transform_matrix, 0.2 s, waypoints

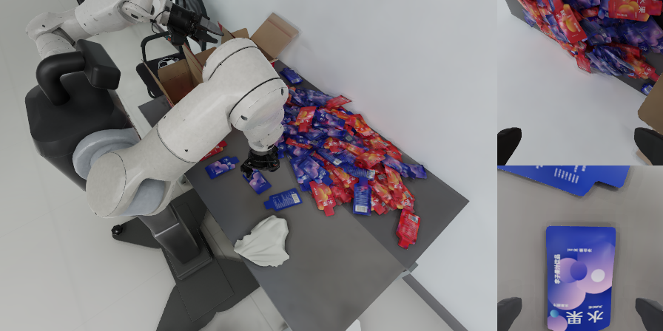R 358 -147 69, 0 0 -100, -100 -1 0, 81. L 452 226 374, 73 -48 -49, 6 76 -65, 82. Camera 48 -517 837, 32 45 -83, 81 -59 0
right matrix: 0.006 -1.000 -0.004 0.358 -1.000 -0.006 -0.002 -0.147 0.002 0.004 -1.000 0.069; gripper: 0.081
left matrix: -0.684 0.063 0.727 0.452 -0.439 0.760 -0.479 0.226 -0.583 -0.647 -0.492 0.374; gripper: 0.082

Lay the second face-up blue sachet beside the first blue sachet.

right matrix: 0.005 -1.000 -0.005 0.354 -1.000 -0.005 -0.003 -0.149 0.003 0.005 -1.000 0.040; gripper: 0.082
left matrix: -0.687 0.058 0.725 0.451 -0.441 0.760 -0.478 0.225 -0.578 -0.647 -0.497 0.374
